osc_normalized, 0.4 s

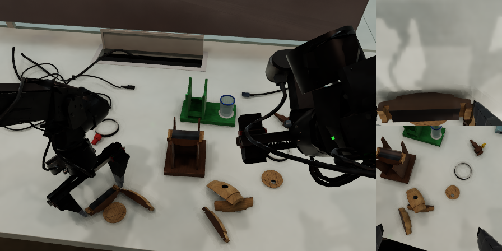R 290 -159 253, 61 14 -78, 23 -97 0, 88. L 298 160 18, -17 -24 -96, 82 -57 0, 88. Camera -37 -53 611, 68 7 -73, 11 -99 0

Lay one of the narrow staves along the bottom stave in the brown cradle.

[0.024, -0.042, -0.048, -0.011, 0.032, 0.000, -1.00, -0.001, 0.001, 0.038, 0.000, -0.005, 0.009, -0.55]
